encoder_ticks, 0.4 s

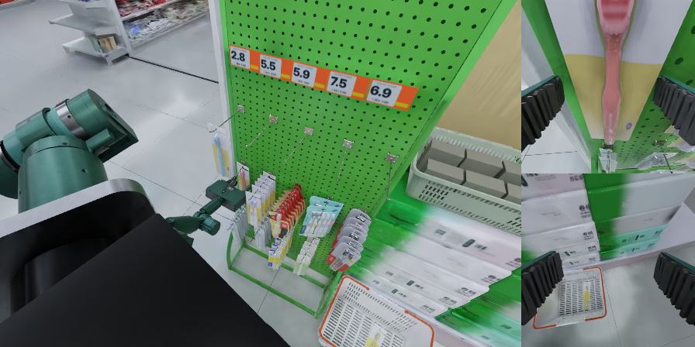R joints -103 79 117 -98 26 44 -11, 553 -467 836, 74 0 -67, -2 -100 -2, 80. L joints 73 87 -122 -23 7 -33 2, 526 602 732, 94 18 -29, 19 -98 -1, 80. Torso joints 10. Base. Head 42 48. Camera 39 55 1601, 50 45 -74, 67 -74 1
875,2947,3376,932,2344,2550,1921,80,2875,3034,657,1785,2126,1671,2066,80,10,0,0,2048,2529,2589

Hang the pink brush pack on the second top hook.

875,2947,3376,932,2344,2550,1921,80,2868,3031,656,1798,2125,1660,2072,75,10,0,0,2048,2529,2589
